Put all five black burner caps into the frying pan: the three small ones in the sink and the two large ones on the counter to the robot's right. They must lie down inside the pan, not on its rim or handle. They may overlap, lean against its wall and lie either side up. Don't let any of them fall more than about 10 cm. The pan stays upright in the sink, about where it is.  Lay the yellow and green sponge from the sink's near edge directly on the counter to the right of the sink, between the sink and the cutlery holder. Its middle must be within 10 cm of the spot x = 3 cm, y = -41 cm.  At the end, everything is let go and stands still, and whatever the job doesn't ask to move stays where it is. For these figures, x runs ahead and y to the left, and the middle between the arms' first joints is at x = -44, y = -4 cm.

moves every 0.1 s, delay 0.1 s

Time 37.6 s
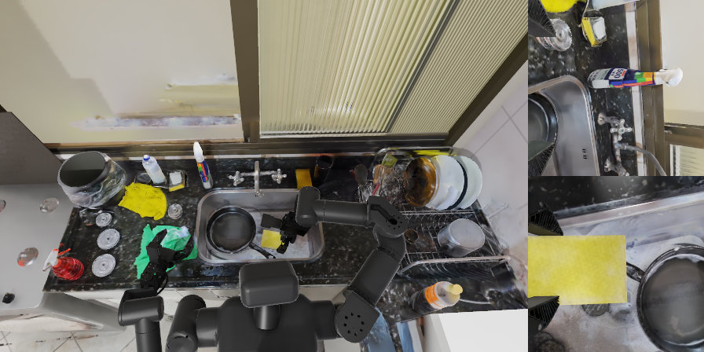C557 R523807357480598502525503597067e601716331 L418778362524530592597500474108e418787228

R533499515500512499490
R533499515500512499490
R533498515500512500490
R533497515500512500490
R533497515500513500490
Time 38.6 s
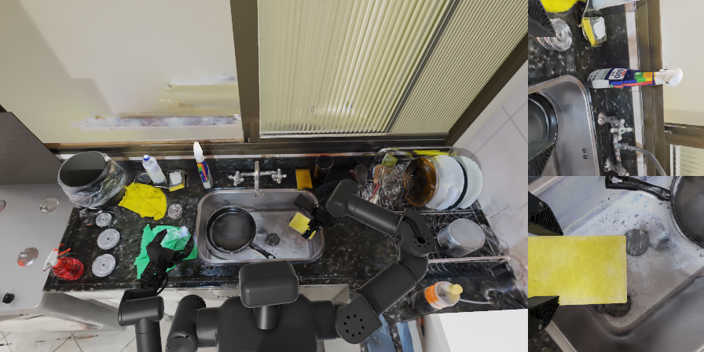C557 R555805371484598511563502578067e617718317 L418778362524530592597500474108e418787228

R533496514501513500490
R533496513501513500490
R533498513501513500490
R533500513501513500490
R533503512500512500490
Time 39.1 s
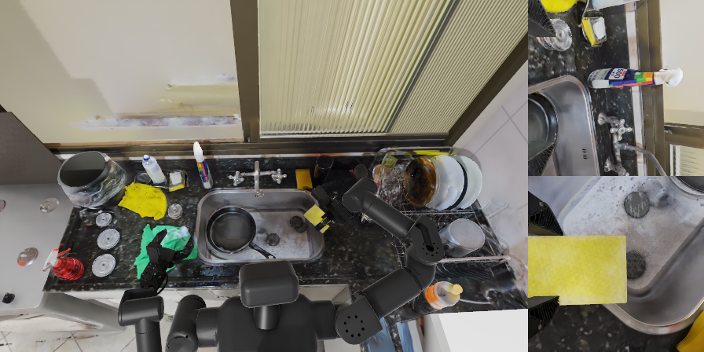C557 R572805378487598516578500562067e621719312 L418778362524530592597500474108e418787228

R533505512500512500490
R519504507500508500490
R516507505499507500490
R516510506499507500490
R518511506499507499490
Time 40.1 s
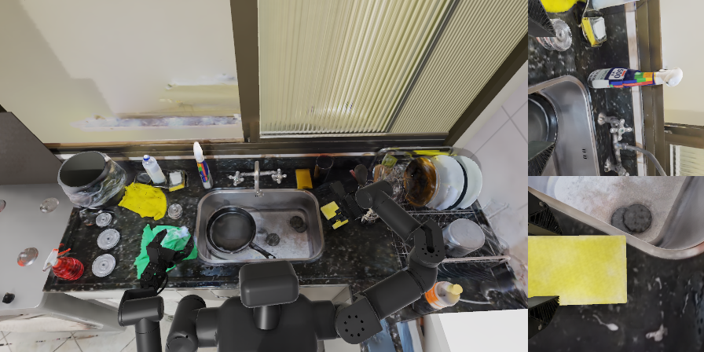C557 R588812383492598516590500543067e622720310 L418778362524530592597500474108e418787228

R504504503
R504505502500502500490
R504505502
R504505502499502500490
R503503501
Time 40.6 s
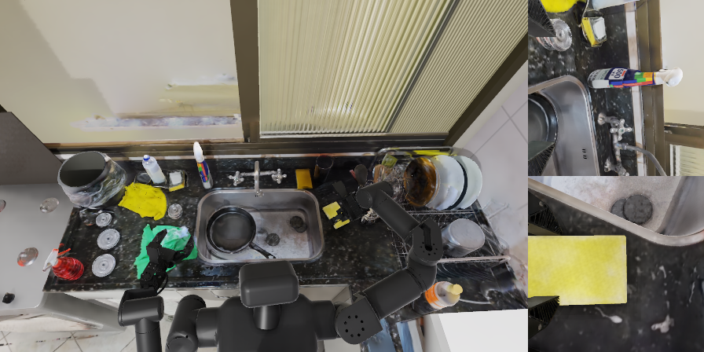C557 R590814384493599516592500540067e622720311 L418778362524530592597500474108e418787228

hold
hold
hold
R500500500500500500522
R500499500500500500522
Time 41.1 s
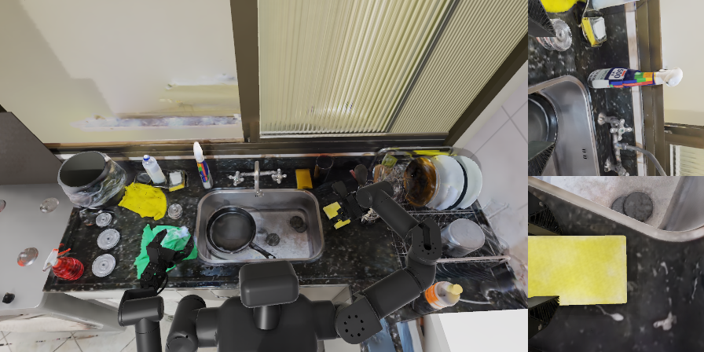C557 R591814384493599515592500539069e621720312 L418778362524530592597500474108e418787228

R498493501500499499518
R496488502500498499508
R488479506501496499500
R482473508502495499500
R475476511502493499500
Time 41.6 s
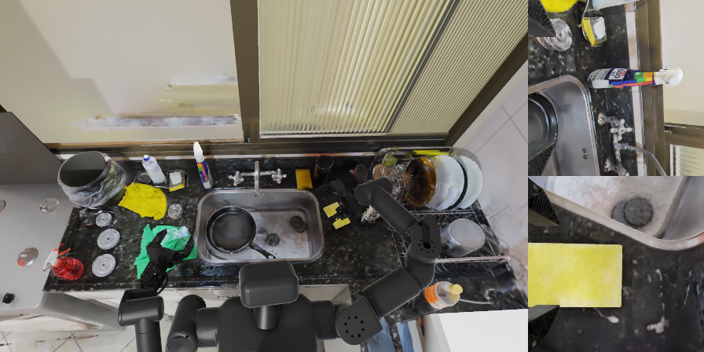C557 R587808385494599515590499543088e619718314 L418778362524530592597500474108e418787228

R470483511501492499500
R467492511501493499500
R467497510501493500500
R467503510500493500500
R467506510500494500500
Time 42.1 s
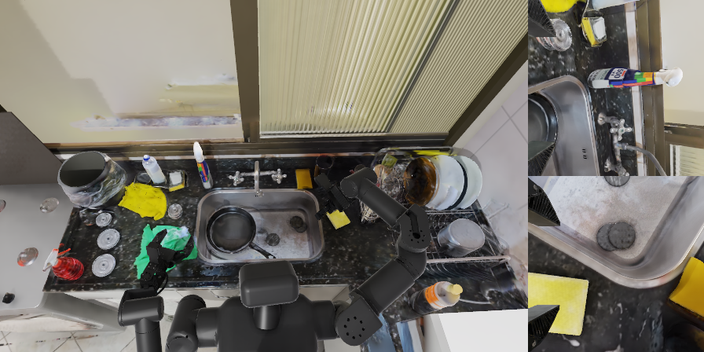C557 R571804390493599516584497554088e612715322 L418778362524530592597500474108e418787228

R467509509500494500500
R468512508500495500500
R469515509500495500500
R471517509499495501500
R473520509500495500500
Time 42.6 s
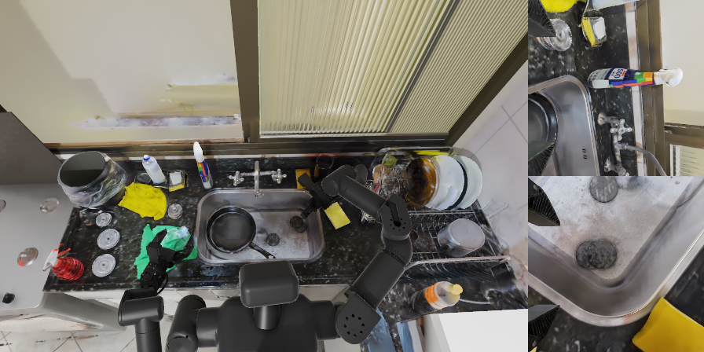C557 R556811395491599515579498562088e602716331 L418778362524530592597500474108e418787228

R474522508500495500500
R477526507500495500500
R481528507500496500500
R485531504500496500500
R488533503501497500500
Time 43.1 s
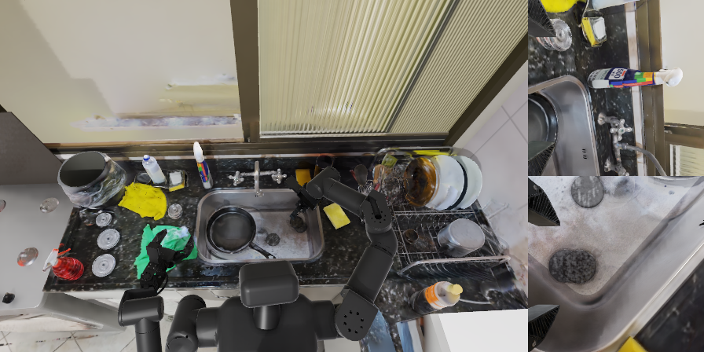C557 R545823400490598516573497568088e593722337 L418778362524530592597500474108e418787228

R492535502500498500500
R495536501500498500500
R498536500
R500536499e496526501
R502533499e496525500
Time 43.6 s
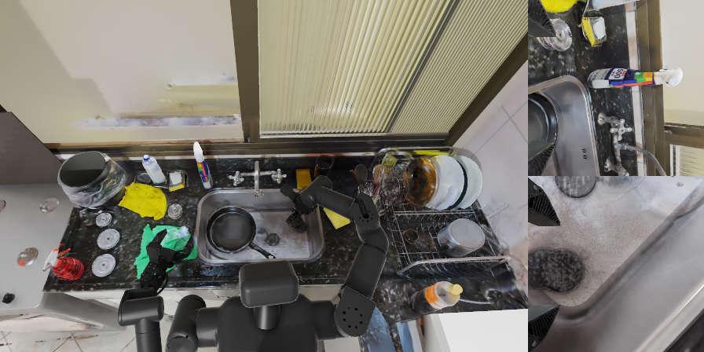C557 R543840402490598517571495570088e589731339 L418778362524530592597500474108e418787228

R500529498498501501500
R500523499
R501513500
R502510499499500501500
R501510501499500501500
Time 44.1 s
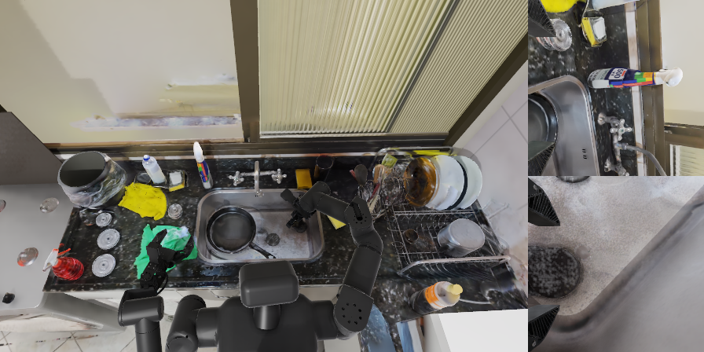C557 R543850402488598515572498570088e587738340 L418778362524530592597500474108e418787228

R502511501498501500500
R501509500
R501508501
R501508500
R501508500499501501500
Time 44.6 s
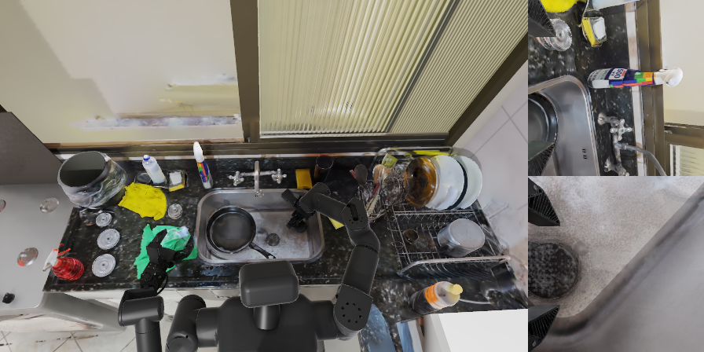C557 R544854402489598514572499569088e585741340 L418778362524530592597500474108e418787228

R501507500
R501505500
R499502500
hold
hold
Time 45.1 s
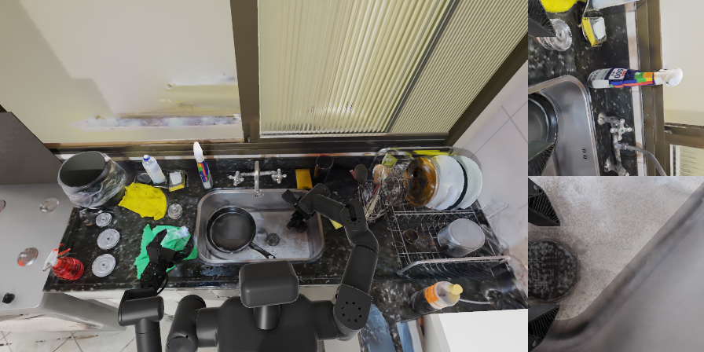C557 R544856402488598513573500568088e584742340 L418778362524530592597500474108e418787228

hold
hold
R501501499500500500461
R501503498500500500461
R501503498499500500468
R502503498499500499482
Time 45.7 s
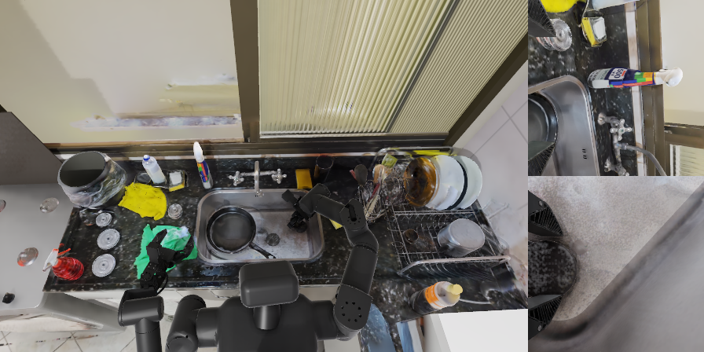C557 R544856403487598513573500568068e584742340 L418778362524530592597500474108e418787228

R502502498500500499482
R502502498500500499482
R500499496500499500490
R498496495
R492490493501497502490
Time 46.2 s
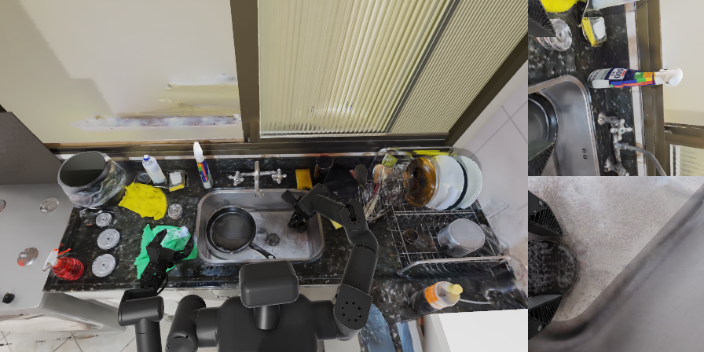C557 R544856401488598513572500569068e585741340 L418778362524530592597500474108e418787228

R487483494503495503490
R479480493505493503490
R473480491506492503490
R469483488506492504490
R469486488505492504490
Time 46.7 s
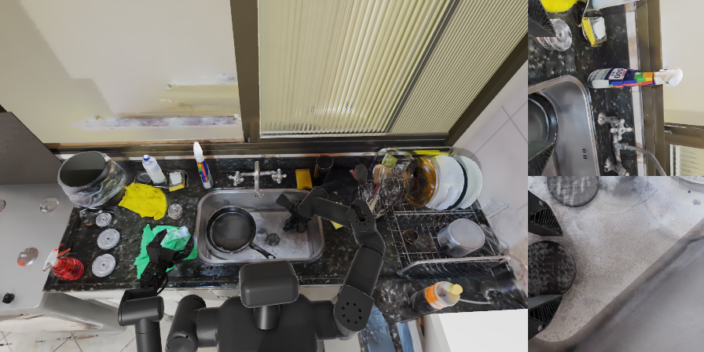C557 R533849396482597518564498577068e590739338 L418778362524530592597500474108e418787228

R467489488505492503490
R466489490505493503490e501507498
R465489490504493504490e500509499
R465490488503493504490
R467490490503493503490
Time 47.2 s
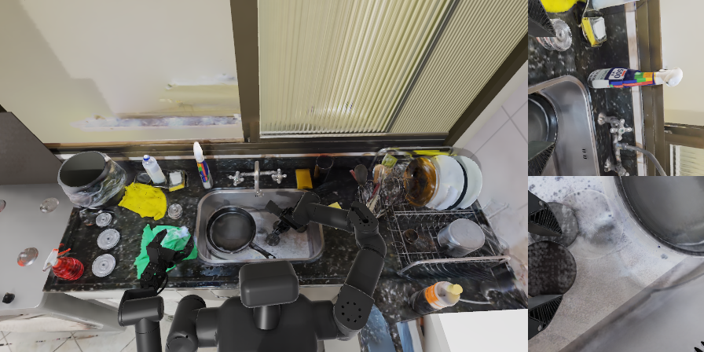C557 R518845390474594522553495584068e590740338 L418778362524530592597500474108e418787228

R464488491504493504490
R465487493504494504490
R465487493503494503490
R464486494502494504490
R464485495502494504490e488507503
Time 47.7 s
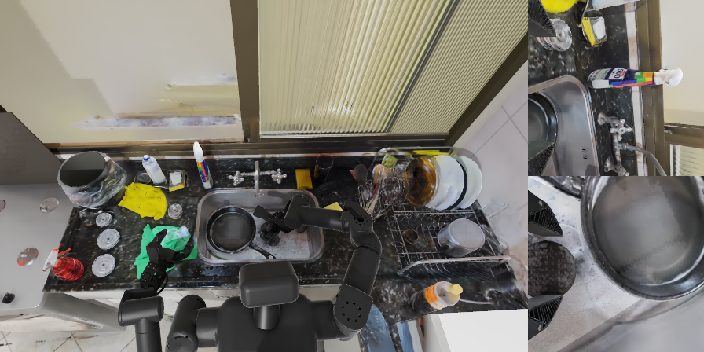C557 R501840385466592522544494590068e586741340 L418778362524530592597500474108e418787228

R465485498503494504490e488508503
R462488496502494505490
R463492497502495504490
R463494499502495504490
R464501501501495505490
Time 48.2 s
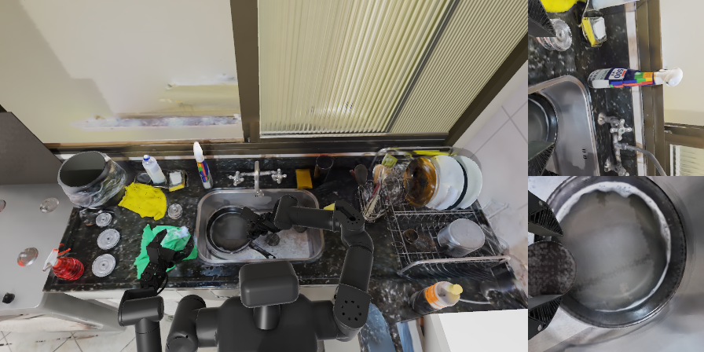C557 R483835384458588522535493593068e578744342 L418778362524530592597500474108e418787228

R466508502500495505490
R475516503499495503490
R482518503498495501490e482516499
R488517504499497501490e485515498
R491509501
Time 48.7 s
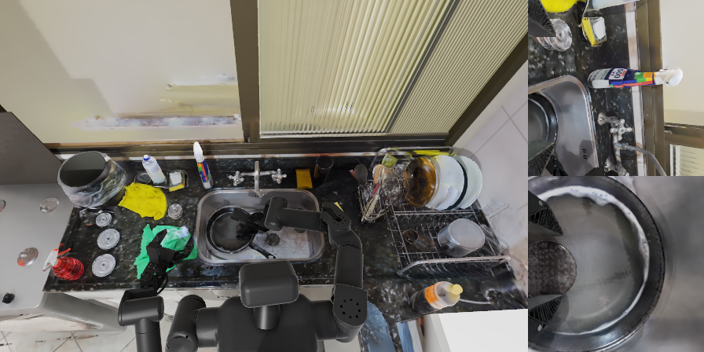C557 R471842386452586516527497596068e569748342 L418778362524530592597500474108e418787228

R494508502499498500490
R495508504
R495508504499498500490
R496507503
R497506504499499500490
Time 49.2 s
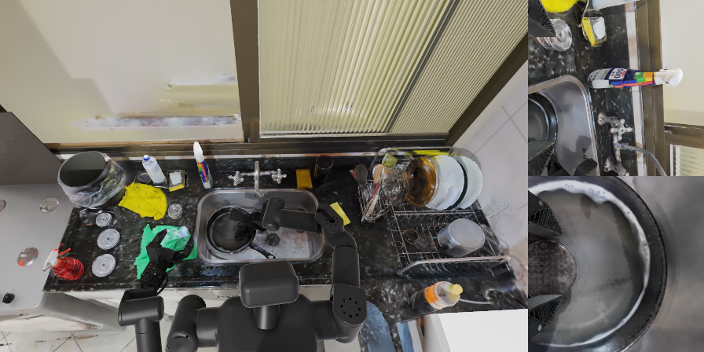C557 R469847387452587513524499597068e564751342 L418778362524530592597500474108e418787228

R496505502
R496505503500499500490
R496505502499498500490
R498503502e497507498
Re501507498
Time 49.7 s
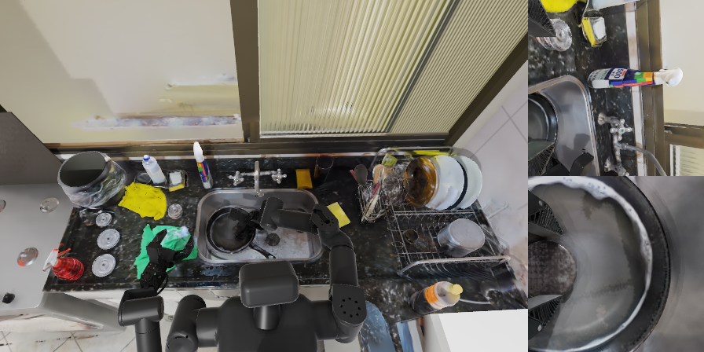C557 R468850387452587510521500598068e562752342 L418778362524530592597500474108e418787228

R498499499
hold
R500498502
R500498502
R500498502
R501499501
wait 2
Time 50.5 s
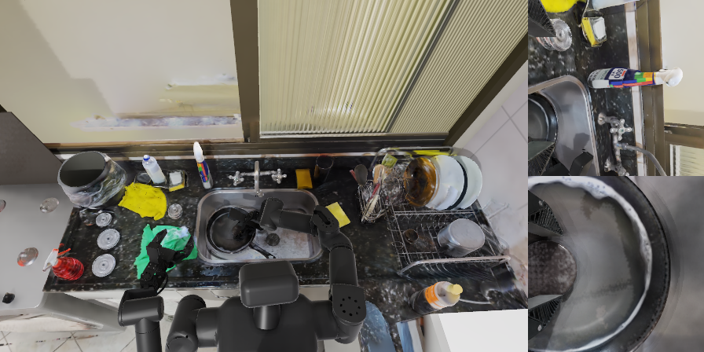C557 R468850387451587510522501598068e562754341 L418778362524530592597500474108e418787228

hold
hold
R501499501501500500533
R501498501501501501533
R510488502503503501528
R518479502505504502513
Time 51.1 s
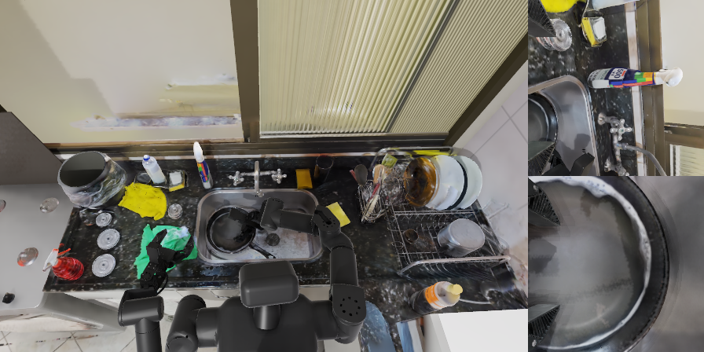C557 R469847388451586513524498597097e565752341 L418778362524530592597500474108e418787228

R525477503504502500500
R528480503502501497500
R530485504501499494500
R531490503501498492500e514490500
R534498502500497490500e510492500
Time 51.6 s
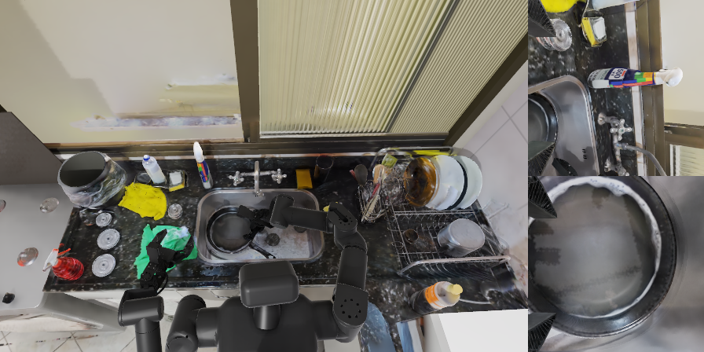C557 R484839390458589518524492597100e575747342 L418778362524530592597500474108e418787228

R532502499498497491500
R533506500498497490500
R534509501498498490500
R534511501498498491500
R535512501498498491500
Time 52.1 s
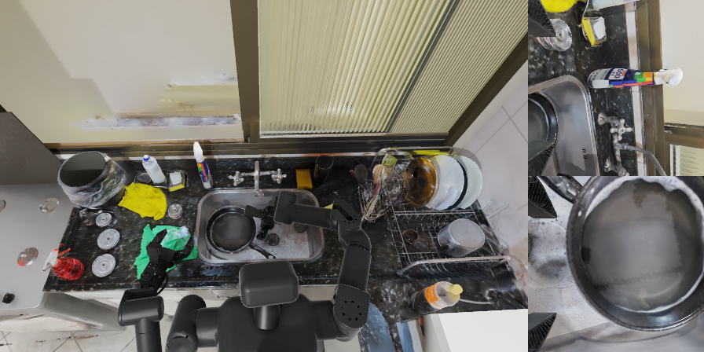C557 R500842389472595512518493598100e578743342 L418778362524530592597500474108e418787228

R535512502498498492500
R534511502498498492500e507501498
R535511503498499493500e508502497
R533512501498500494500
R535512503498500494500
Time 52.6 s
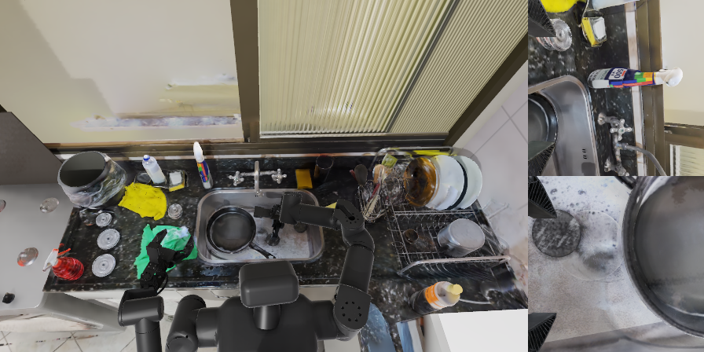C557 R517847390484598508514494599100e581741341 L418778362524530592597500474108e418787228

R534509504497499494500
R534508505497500494500
R535508506498500494500
R535508507498500494500
R535508506498500494500
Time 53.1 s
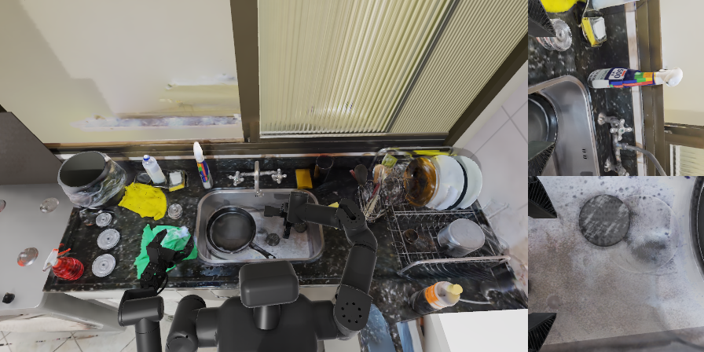C557 R533851392494600503512498599100e583740341 L418778362524530592597500474108e418787228

R521505504499500496500e504504498
R518506503499500497500e503505498
R518508501498500497500
R522508502498500496500
R513505501
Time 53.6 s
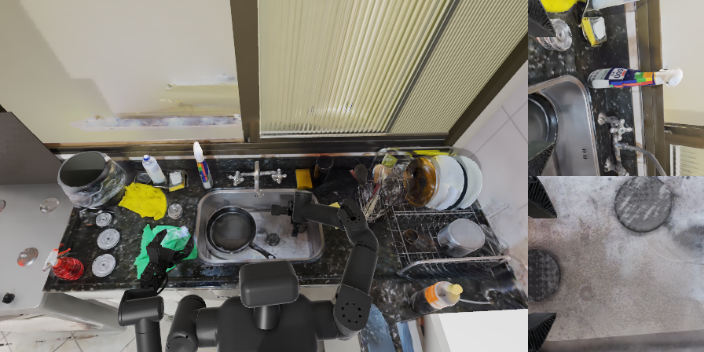C557 R544854394501600500512499599100e584740340 L418778362524530592597500474108e418787228

R509505501500500498500
R508506501499500498500
R509507500499500497500
R507507499
R506506498
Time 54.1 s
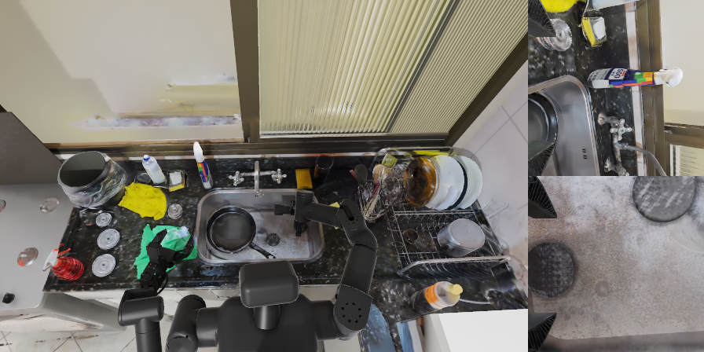C557 R548856395505600500512499599100e583741341 L418778362524530592597500474108e418787228

R507506499499499498500
R508506499
R506506499
R503504498
R502503498
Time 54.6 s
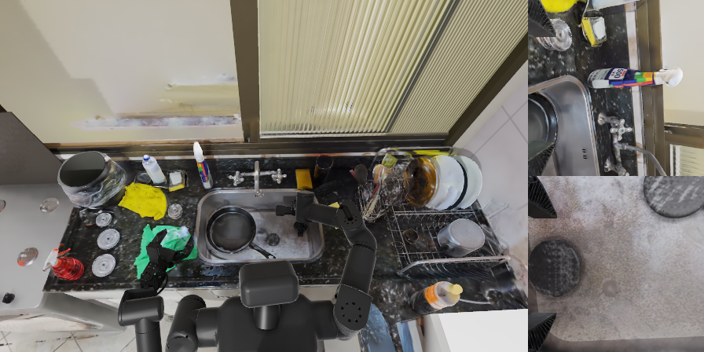C557 R551857396506600500512500599100e583742341 L418778362524530592597500474108e418787228

R501503498
R501502498
R501502498
R501502499
R501502499
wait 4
R500500500500500499460
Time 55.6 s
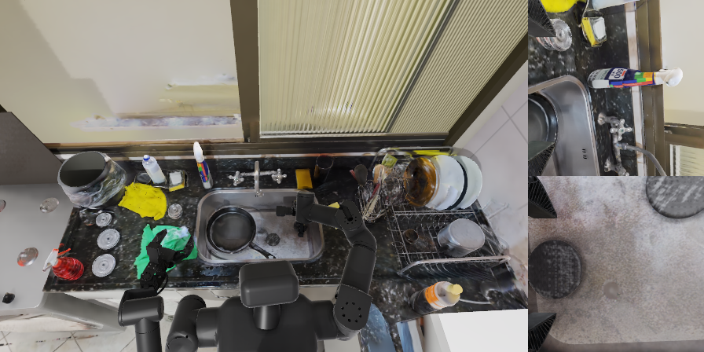C557 R551858395506600499511500599100e583742340 L418778362524530592597500474108e418787228

R500501499500500499460
R500501499500500500460
R500501500500500500470
R500501500500500500481
R500500500500500500481
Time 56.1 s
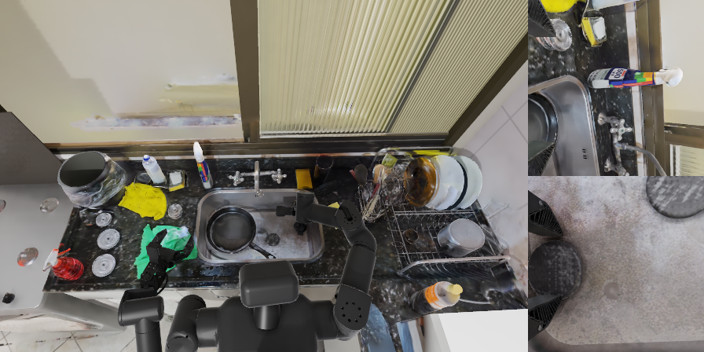C557 R551858395507600499512500599068e583742340 L418778362524530592597500474108e418787228

R498497499500500500481
R495495498
R490488498501500502490
R485482499501500503490
R478478498501500504490
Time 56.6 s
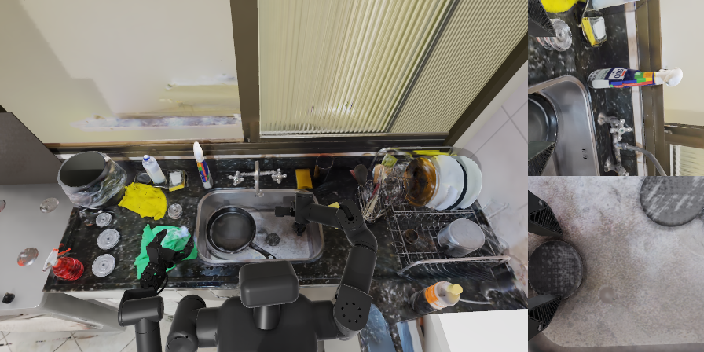C557 R548855394505600499512500599068e584741341 L418778362524530592597500474108e418787228

R472477497502500504490
R468480495502500505490
R467483495502500506490
R467486494502500506490
R466488493502500505490
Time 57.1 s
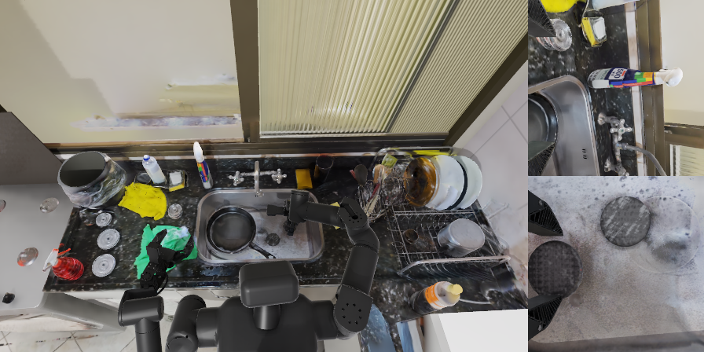C557 R533846391496600502512498599068e584738341 L418778362524530592597500474108e418787228

R465490492502500505490e497510500
R463490491502500506490e497512499
R462491490502500507490
R463491491502500507490
R463490492501500507490
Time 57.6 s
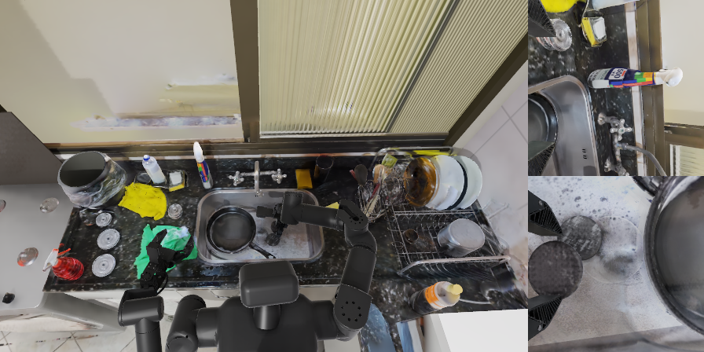C557 R516842387486599507513495599068e582742341 L418778362524530592597500474108e418787228

R464490492501501507490
R464490493502501507490
R463490493501501507490
R463490493501501508490
R463490494501502508490e492517497
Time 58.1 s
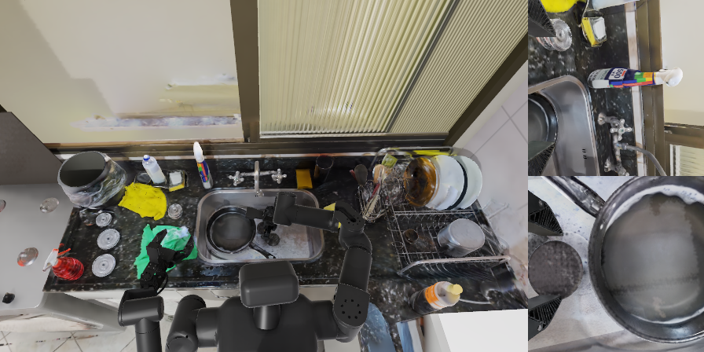C557 R498837384474596510516494599068e578747341 L418778362524530592597500474108e418787228

R464492494501502509490e492519497
R461493494501502509490
R463495495501502509490
R462497496500502509490
R463502497500503509490
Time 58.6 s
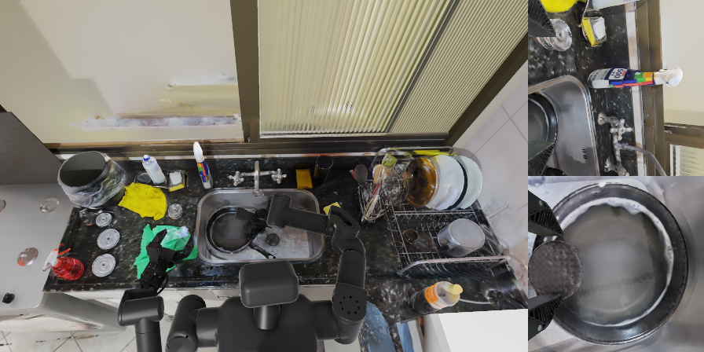C557 R481835383461591513521495598068e573754340 L418778362524530592597500474108e418787228

R463505498500503509490
R464509498499503508490
R466512500500503508490
R469514501500502507490e482520492
R476514500499501505490
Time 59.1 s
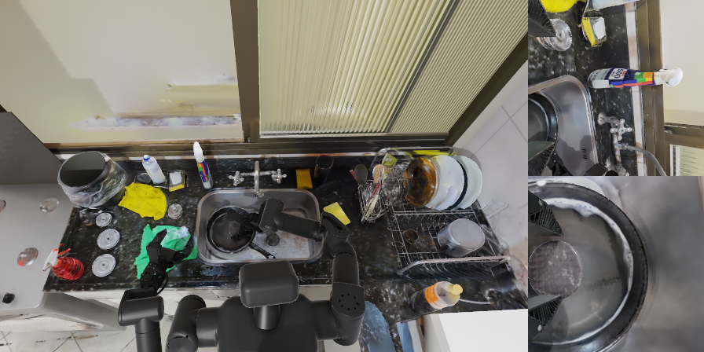C557 R464839384449585517526497596068e566762337 L418778362524530592597500474108e418787228

R479511499499501504490
R488506500
R491505500499501501490
R490506501
R489505500500500502490
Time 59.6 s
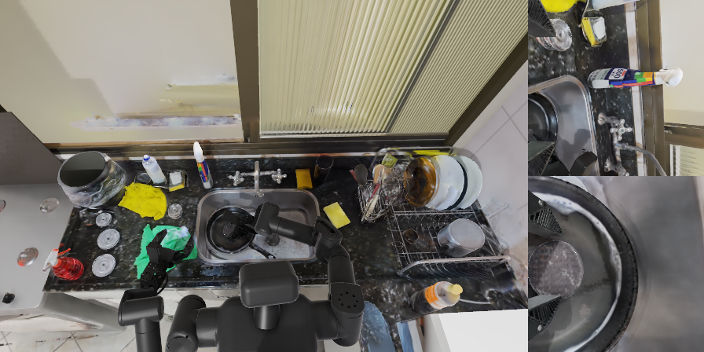C557 R457844384446583517528499596068e561766336 L418778362524530592597500474108e418787228

R491504500
R494505500499501501490
R493504500
R493503500
R492503500500500502490
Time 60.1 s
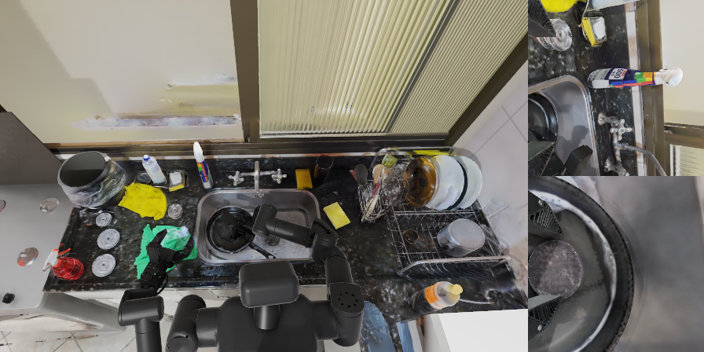C557 R454846385445582517529500596068e558768335 L418778362524530592597500474108e418787228

R494502499
R498502499
hold
hold
R499499499
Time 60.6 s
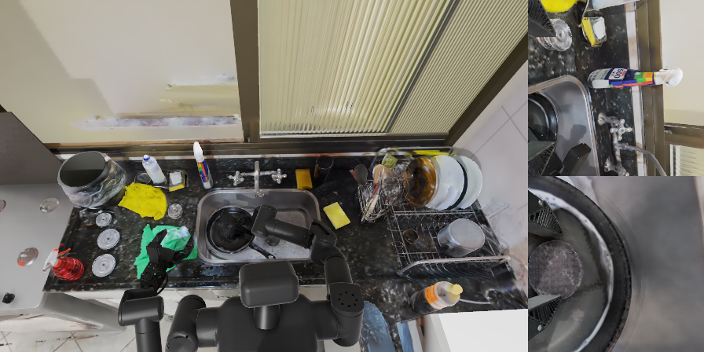C557 R453847384444581517529500596068e557768334 L418778362524530592597500474108e418787228

R499499499
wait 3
R501499500500500500533
R503499500500500500533
R517495501500499498528
R529491501500499497513
R534487504501499497500
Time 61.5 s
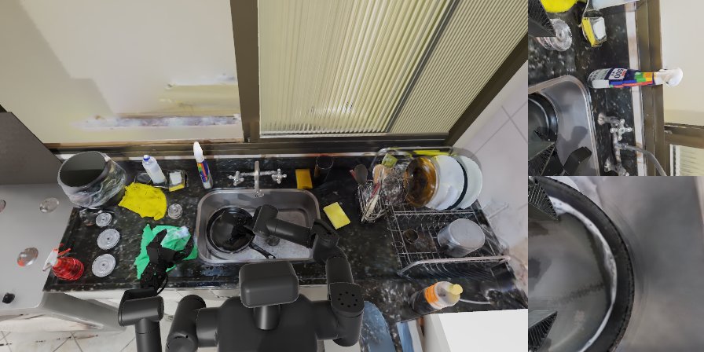C557 R458845383445582515527500596100e562767335 L418778362524530592597500474108e418787228

R533486504501499497500
R533486505500499497500
R532487505500499496500
R534489506500498495500
R534491504499498495500
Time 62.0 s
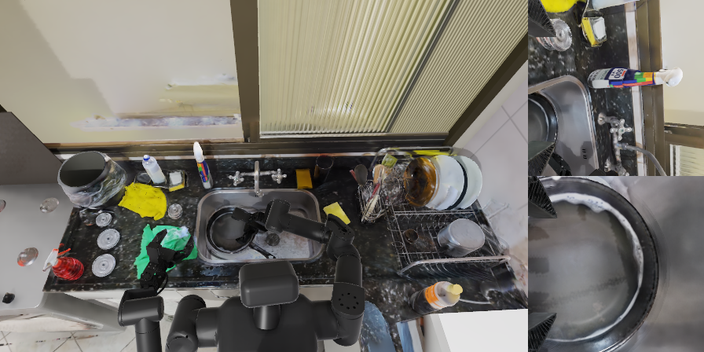C557 R474839384449585513524500597100e573761337 L418778362524530592597500474108e418787228

R536496505499498493500
R536500503499498492500
R535505502499497491500
R534510500498497491500
R532514498498497491500e506498499
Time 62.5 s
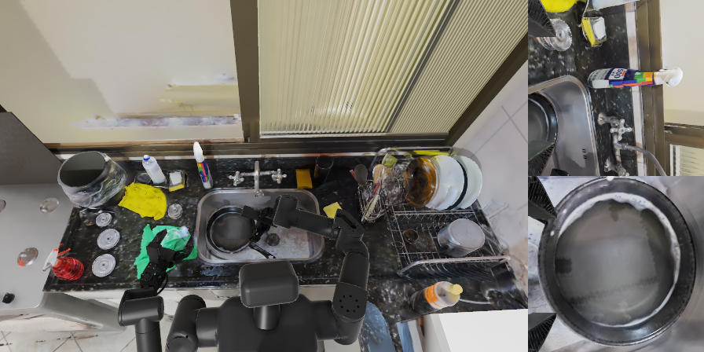C557 R490840384461592508519500598100e579756338 L418778362524530592597500474108e418787228

R532517497499498491500e505501498
R528520492498498492500
R528522490498498491500
R525520493499498492500
R521517494499498494500
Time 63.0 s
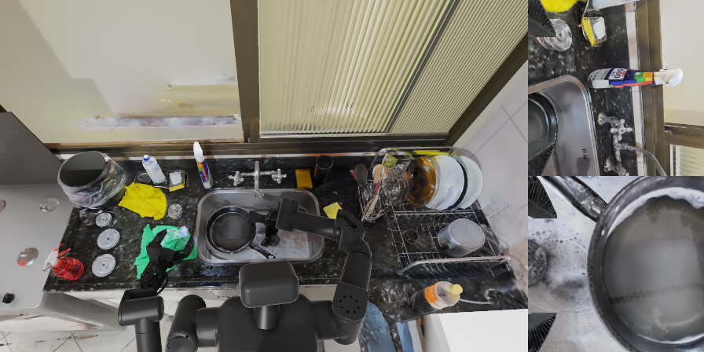C557 R504850381474597504514500599100e581755337 L418778362524530592597500474108e418787228

R517513495500499495500
R511507498
R509507498500499498500
R510508498500499498500
R510508497499500498500
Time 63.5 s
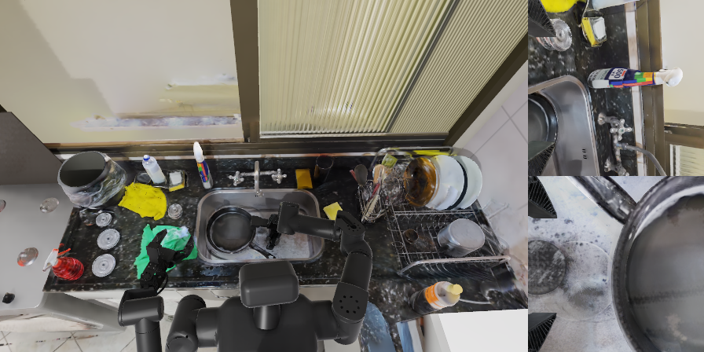C557 R509854379479598503512500599100e582755337 L418778362524530592597500474108e418787228

R508506498499500498500
R507506498
R506506499500500498500
R507506499
R507506498500500498500
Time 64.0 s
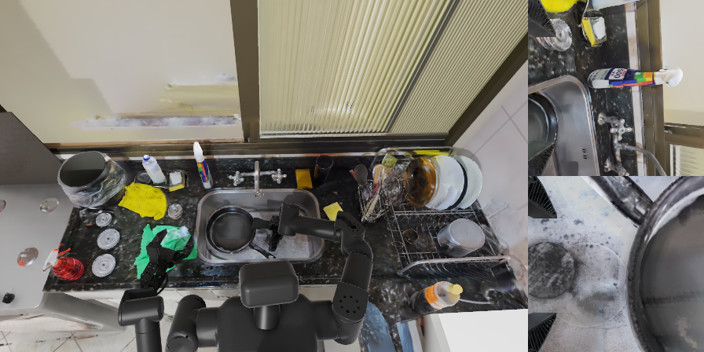C557 R512857378482598502512500599100e582756337 L418778362524530592597500474108e418787228

R505504499
R503502500
hold
hold
R500501501500500500460
